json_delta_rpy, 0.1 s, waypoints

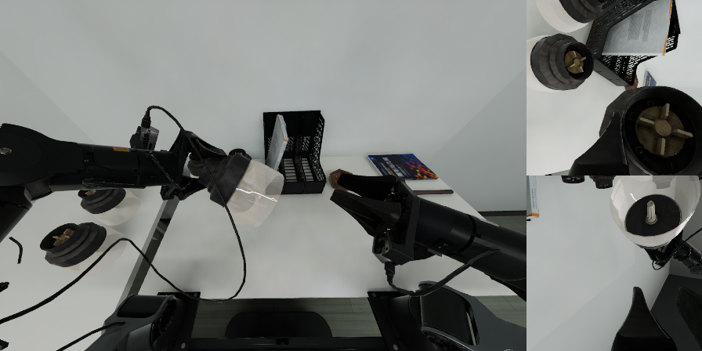R 144 -80 349, 54 84 0, -84 54 10, 36. L 229 160 321, 56 -59 -58, 25 -55 80, 76. Camera 1 40 539, 68 3 -73, 0 -100 -3

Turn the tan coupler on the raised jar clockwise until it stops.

{"right": {"position": {"x": 0.2, "y": -0.3, "z": -1.0}, "rotation": {"roll": 0.7, "pitch": 1.7, "yaw": 0.6}}, "left": {"position": {"x": -22.9, "y": -83.2, "z": 21.7}, "rotation": {"roll": -28.1, "pitch": 6.1, "yaw": -5.5}, "grip": 0.58}}
